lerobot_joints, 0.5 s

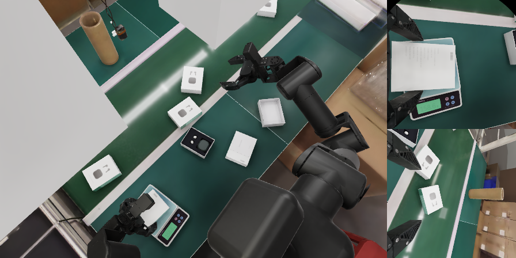R joints 12 -39 -31 -118 -22 54 42, 479 -440 187, 75 30 -59, 38 -93 0, 108. L joints -31 61 -58 -130 -2 51 -59, 318 166 49, -1 -34 -94, -100 5 0, 108. Camera 166 59 1075, 24 -25 -94, -72 -69 0
{"right_j1.pos": 12.0, "right_j2.pos": -39.2, "right_j3.pos": -30.9, "right_j4.pos": -117.6, "right_j5.pos": -21.9, "right_j6.pos": 54.4, "right_j7.pos": 42.0, "right_grip.pos": 100, "left_j1.pos": -31.0, "left_j2.pos": 61.3, "left_j3.pos": -57.6, "left_j4.pos": -130.1, "left_j5.pos": -2.2, "left_j6.pos": 51.5, "left_j7.pos": -59.1, "left_grip.pos": 100}

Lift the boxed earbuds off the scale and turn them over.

{"right_j1.pos": 12.0, "right_j2.pos": -39.2, "right_j3.pos": -30.9, "right_j4.pos": -117.6, "right_j5.pos": -21.9, "right_j6.pos": 54.4, "right_j7.pos": 42.0, "right_grip.pos": 100, "left_j1.pos": -30.7, "left_j2.pos": 60.9, "left_j3.pos": -58.0, "left_j4.pos": -129.8, "left_j5.pos": -2.5, "left_j6.pos": 51.5, "left_j7.pos": -58.7, "left_grip.pos": 89}
